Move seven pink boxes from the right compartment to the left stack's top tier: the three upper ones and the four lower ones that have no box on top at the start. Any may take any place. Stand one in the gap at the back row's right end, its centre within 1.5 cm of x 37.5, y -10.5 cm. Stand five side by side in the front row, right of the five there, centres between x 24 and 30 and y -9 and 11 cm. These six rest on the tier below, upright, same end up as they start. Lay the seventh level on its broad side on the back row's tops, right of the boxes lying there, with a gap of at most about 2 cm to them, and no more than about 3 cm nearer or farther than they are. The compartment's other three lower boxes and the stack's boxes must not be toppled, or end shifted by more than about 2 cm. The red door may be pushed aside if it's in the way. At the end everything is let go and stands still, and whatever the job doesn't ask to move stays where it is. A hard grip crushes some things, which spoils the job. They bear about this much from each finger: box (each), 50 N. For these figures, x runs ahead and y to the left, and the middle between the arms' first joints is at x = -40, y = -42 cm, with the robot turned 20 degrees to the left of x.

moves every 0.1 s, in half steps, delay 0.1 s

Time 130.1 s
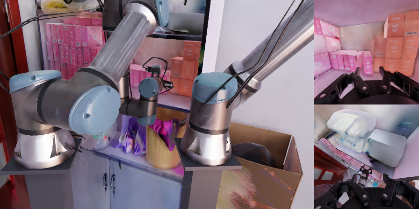C521 R520489486493585551600503510088 L515579529519518597598500480070

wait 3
L501506507503502499500
L503512514507502499500
L507530537514502497500
L508546559521502496500
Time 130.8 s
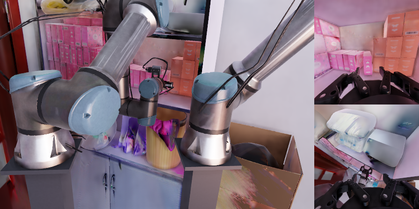C521 R520489486493585551600503510088 L515580530520517597598500480070

L512546578521502496500
L516544588521500496500
L514530583514500497500
L513518574510500497500
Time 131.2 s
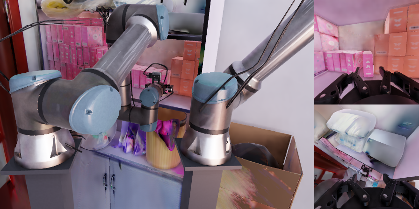C521 R520489486493585551600503510088 L517586539520508598598500480070

L511510563
L509506553
L508502544
L506502539
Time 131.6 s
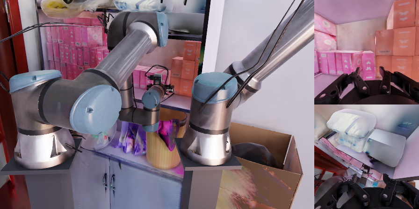C521 R520489486493585551600503510088 L519587547521505598598499479070

L504500527500500500460
L503500519500500500460
L501500509500500500460
L500500504
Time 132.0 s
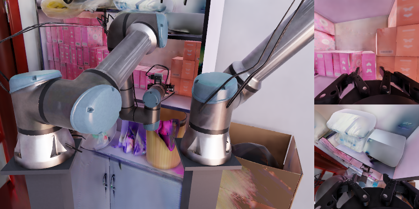C521 R520489486493585551600503510088 L519587549521505598598499479063

L499500502500500500460
L498500499500500500460
L499496497499500502464
L498490495499500502464
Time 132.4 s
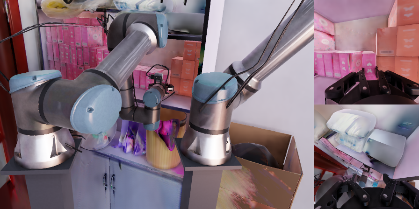C521 R520489486493585551600503510088 L519587550521505598598499479035

L497486492499500502464
L497482490
L499482493
L498486495
